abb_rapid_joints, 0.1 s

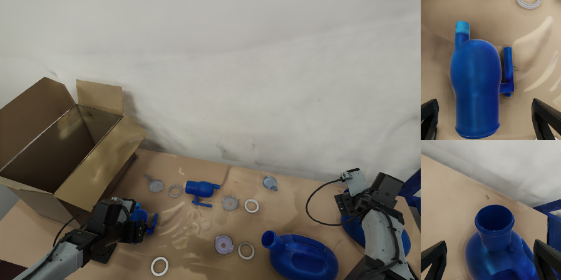R joints -37 84 61 -23 -7 -46, 340 -541 178, 62 -32 -71, 5 -89 44, 86. L joints -17 68 34 -23 0 -11, 277 225 86, 52 -17 -84, -14 -98 11, 93. Camera -42 -52 864, 69 0 -73, 0 -100 0
T_ROB_R: MoveAbsJ [-37.0,84.4,61.0,-22.6,-6.9,-46.2], vmax, fine, tool0;
T_ROB_R: g_MoveTo 86.2;
T_ROB_L: MoveAbsJ [-16.8,68.0,33.9,-22.8,0.3,-10.7], vmax, fine, tool0;
T_ROB_L: g_MoveTo 92.6;

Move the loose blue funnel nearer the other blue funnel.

T_ROB_R: MoveAbsJ [-40.7,88.9,64.7,-26.6,-9.8,-54.1], vmax, fine, tool0;
T_ROB_R: g_MoveTo 86.6;
T_ROB_L: MoveAbsJ [-16.7,66.1,32.5,-20.8,-2.4,-11.6], vmax, fine, tool0;
T_ROB_L: g_MoveTo 92.7;
